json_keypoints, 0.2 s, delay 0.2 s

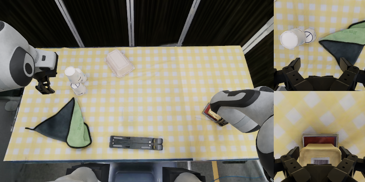R 356 -454 31, 0 0 -100, -80 60 0, 85. L 423 379 236, 0 0 -100, -99 -12 0, 85. Camera 143 -7 879, 37 2 -93, 5 -100 0
{"right": {"points": [355.8, -454.1, 151.3, 397.8, -485.3, 31.2, 313.8, -422.9, 31.3]}, "left": {"points": [422.9, 379.5, 355.7, 371.0, 373.3, 235.6, 475.2, 385.7, 235.8]}}

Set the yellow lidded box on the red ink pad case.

{"right": {"points": [350.2, -446.3, 213.0, 391.9, -477.4, 93.0, 308.1, -414.9, 93.1]}, "left": {"points": [423.0, 379.5, 355.7, 371.0, 373.3, 235.6, 475.3, 385.7, 235.7]}}
